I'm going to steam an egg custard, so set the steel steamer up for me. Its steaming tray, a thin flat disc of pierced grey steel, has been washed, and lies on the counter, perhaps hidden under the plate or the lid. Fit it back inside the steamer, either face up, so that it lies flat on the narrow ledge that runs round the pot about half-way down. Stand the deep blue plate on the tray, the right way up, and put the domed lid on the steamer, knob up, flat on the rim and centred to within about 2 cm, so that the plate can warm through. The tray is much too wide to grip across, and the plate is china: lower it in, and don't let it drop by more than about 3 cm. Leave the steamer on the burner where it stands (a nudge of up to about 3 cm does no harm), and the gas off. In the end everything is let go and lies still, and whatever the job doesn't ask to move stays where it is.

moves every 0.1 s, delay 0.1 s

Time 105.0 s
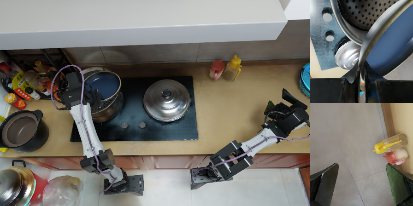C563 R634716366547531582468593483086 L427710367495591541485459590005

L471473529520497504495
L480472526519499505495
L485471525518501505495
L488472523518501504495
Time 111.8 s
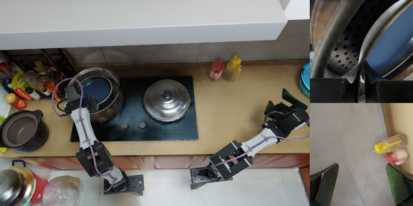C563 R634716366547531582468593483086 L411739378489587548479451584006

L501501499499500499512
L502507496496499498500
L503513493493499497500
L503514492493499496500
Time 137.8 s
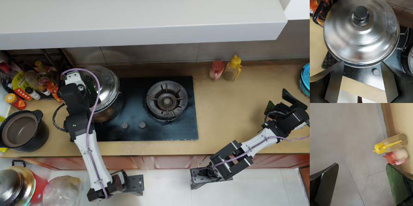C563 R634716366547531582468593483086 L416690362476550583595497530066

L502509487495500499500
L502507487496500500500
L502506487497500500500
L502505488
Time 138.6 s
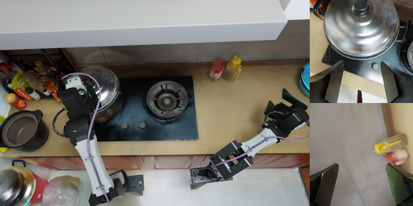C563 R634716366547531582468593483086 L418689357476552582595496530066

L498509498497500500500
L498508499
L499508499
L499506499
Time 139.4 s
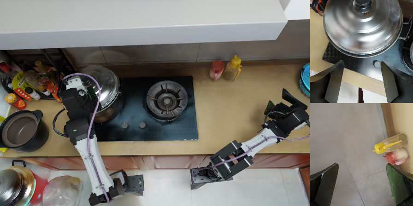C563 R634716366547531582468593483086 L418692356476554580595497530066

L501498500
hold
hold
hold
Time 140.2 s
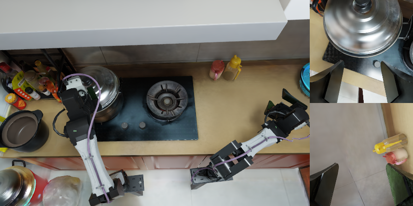C563 R634716366547531582468593483086 L418692356476554581595497530066

hold
hold
hold
hold
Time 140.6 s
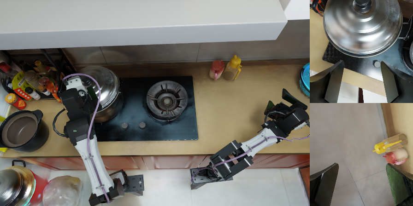C563 R634716366547531582468593483086 L418692356476554581595497530066

hold
hold
hold
hold
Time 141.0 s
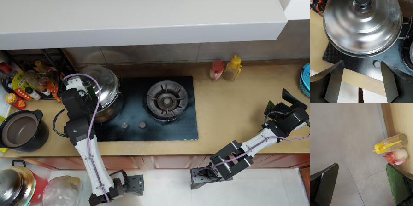C563 R634716366547531582468593483086 L418692356476554581595497530066

done
